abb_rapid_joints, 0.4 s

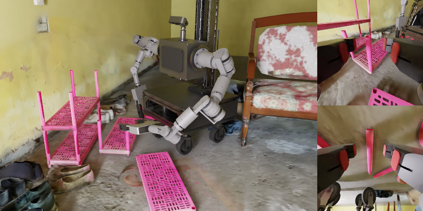R joints 34 -11 -98 -77 119 41 25, -51 -602 30, -12 26 -96, -91 -41 0, 106. L joints 33 68 24 -49 -13 -55 -40, 424 -43 254, 0 -97 -26, -100 2 -9, 106. Camera 1239 1547 1042, -52 -78 -34, -83 56 0
T_ROB_R: MoveAbsJ [34.3,-11.3,-97.8,-76.6,119.2,40.5,25.3], vmax, fine, tool0;
T_ROB_R: g_MoveTo 106.0;
T_ROB_L: MoveAbsJ [33.0,67.7,24.3,-49.0,-13.4,-55.2,-40.2], vmax, fine, tool0;
T_ROB_L: g_MoveTo 106.0;

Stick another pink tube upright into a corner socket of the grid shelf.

T_ROB_R: MoveAbsJ [35.1,-11.9,-98.0,-76.0,118.7,41.1,25.2], vmax, fine, tool0;
T_ROB_R: g_MoveTo 105.8;
T_ROB_L: MoveAbsJ [33.2,67.8,24.5,-48.7,-13.5,-55.3,-40.2], vmax, fine, tool0;
T_ROB_L: g_MoveTo 105.8;
